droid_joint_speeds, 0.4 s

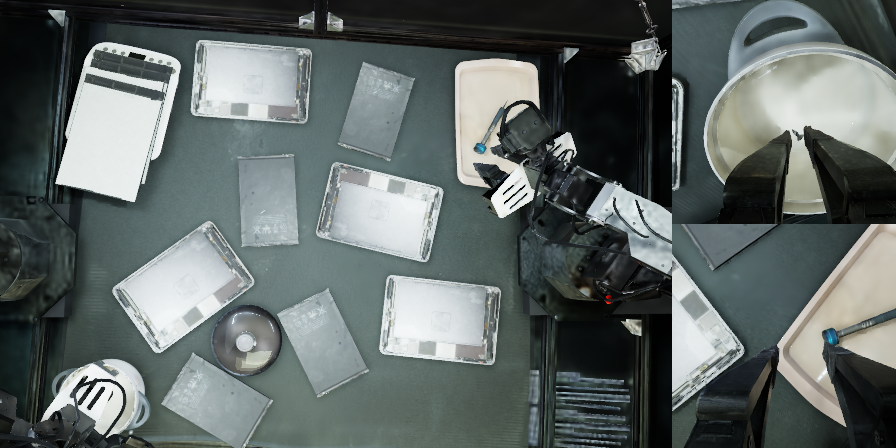R joints -39 -38 70 -16 24 26, 163 -297 93, 44 37 -82, 64 -77 0, 31. L joints -54 -1 45 -1 46 -20, -209 321 36, 0 1 -100, -82 57 0, 8. Camera 6 -12 840, 7 -6 -100, 0 -100 6

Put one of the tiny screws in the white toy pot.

[0.00, 0.00, 0.00, 0.00, 0.00, 0.00, 0.50, 0.00, 0.00, 0.00, 0.00, 0.00, 0.00, 1.00]
